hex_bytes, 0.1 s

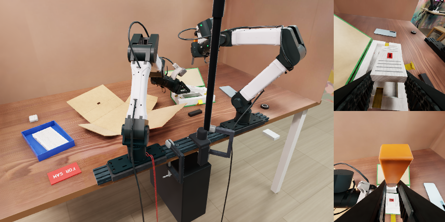R 137 305 1117, -31 44 84, 95 5 32, 19. L 96 487 1092, 85 46 27, 36 -11 -93, 55. Camera 565, 0 49 87, 100 0 0

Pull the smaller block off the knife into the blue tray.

82880A7F47E07FE801FFF8958057BC80780380FD9D
